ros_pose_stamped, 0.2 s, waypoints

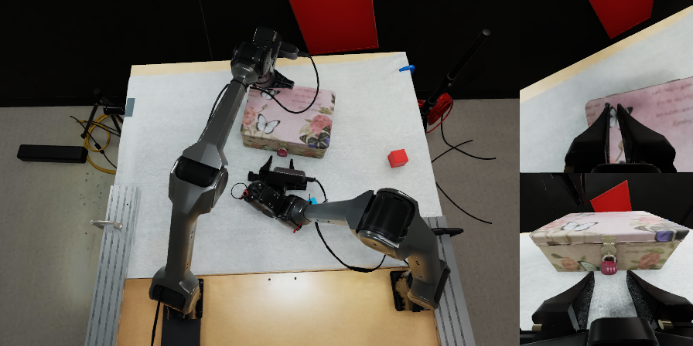R 338 21 30, 93 -21 -32, -22 -98 1, 50. L 545 49 116, 40 -17 -90, -38 -92 0, 11. Camera -44 78 950, 36 0 -93, -3 -100 -2
right_pose: {position: {x: 0.3383, y: 0.0215, z: 0.0295}, orientation: {x: 0.806, y: -0.088, z: 0.581, w: 0.067}}
right_gripper: {position: 0.0503}
left_pose: {position: {x: 0.5447, y: 0.0490, z: 0.1161}, orientation: {x: 0.956, y: -0.190, z: 0.220, w: 0.044}}
left_gripper: {position: 0.0107}

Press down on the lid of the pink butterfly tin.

right_pose: {position: {x: 0.3559, y: 0.0196, z: 0.0241}, orientation: {x: 0.812, y: -0.083, z: 0.575, w: 0.060}}
right_gripper: {position: 0.0495}
left_pose: {position: {x: 0.5448, y: 0.0479, z: 0.1007}, orientation: {x: 0.958, y: -0.188, z: 0.214, w: 0.042}}
left_gripper: {position: 0.0094}
